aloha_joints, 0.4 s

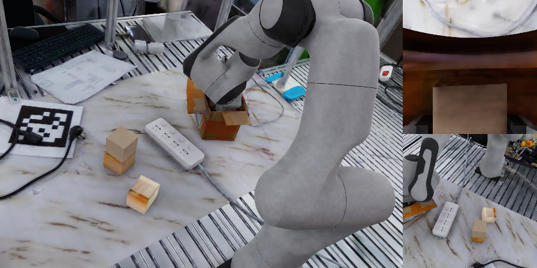R joints -26 38 7 -122 50 187 88, 543 -265 69, 38 -16 -91, -83 38 -41, 62. Camera -90 470 815, 47 -54 -69, -56 -79 24
[-0.449, 0.665, 0.126, -2.138, 0.872, 3.270, 1.528, 0.80]

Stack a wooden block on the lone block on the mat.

[-0.442, 0.665, 0.120, -2.138, 0.869, 3.270, 1.531, 0.27]
